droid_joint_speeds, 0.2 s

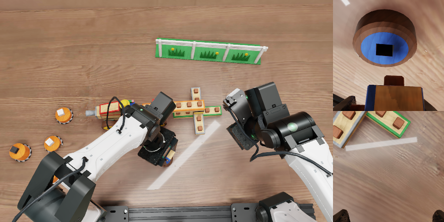R joints 19 65 56 -62 -2 -18, 234 -168 167, 34 12 -93, 59 -80 11, 58. L joints -38 92 55 -52 23 -94, 171 32 69, -23 -35 -91, 83 -55 0, 43. Camera 20 38 903, 33 -1 -94, -2 -100 0

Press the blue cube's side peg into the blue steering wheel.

[0.00, 0.00, 0.00, 0.00, 0.00, 0.00, 0.38, -0.01, 0.00, 0.00, 0.00, 0.01, 0.00, 1.00]
